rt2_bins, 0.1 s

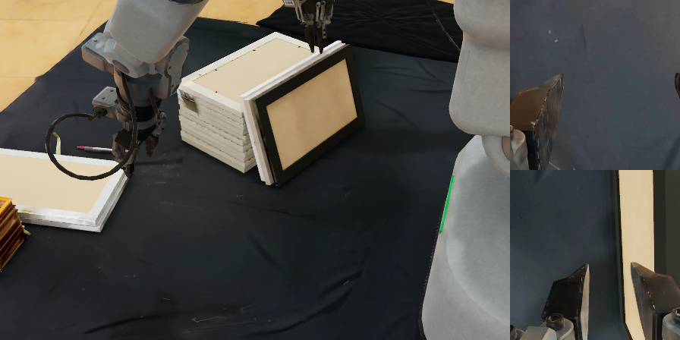R 382 -362 274, -18 19 -97, 91 -35 -24, 23. L 542 167 273, 27 -24 -93, -17 -97 20, 56. Camera 62 885 893, 28 -75 -60, -94 -35 0

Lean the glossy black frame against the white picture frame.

0 126 130 130 128 128 128 197 128 128 128 128 128 128 113
